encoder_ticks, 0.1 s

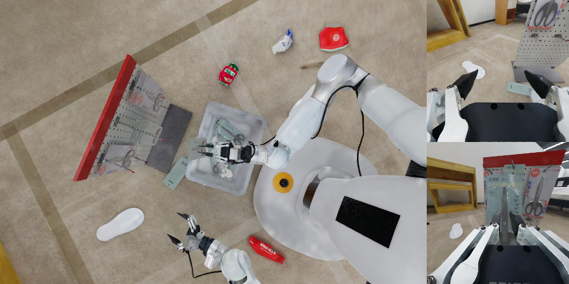R joints -23 53 -61 104 30 18 63, 509 -5 399, 96 27 7, 27 -96 7, 19. L joints 57 -20 15 -112 -65 -10 -37, 505 324 309, 90 0 -43, 0 -100 0, 95. Camera 465 -18 1184, 1 -4 -100, -93 -37 0
1781,2653,1351,3235,2389,2248,2767,19,2696,1821,2221,770,1303,1939,1625,95

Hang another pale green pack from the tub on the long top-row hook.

1769,2736,1374,3170,2311,2265,2858,6,2696,1821,2221,770,1303,1939,1625,95
